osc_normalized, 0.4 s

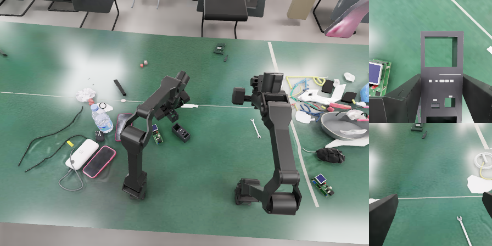R 355 -231 286, 78 -1 -63, -1 -100 0, 86. L 373 118 103, 19 17 -97, 66 -75 0, 37. Camera -157 24 921, 49 2 -87, 5 -100 1

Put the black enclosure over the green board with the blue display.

[0.000, 0.000, 0.000, 0.000, 0.000, 0.000, -1.00, -0.362, 0.245, -0.016, -0.019, 0.005, -0.209, 0.26]
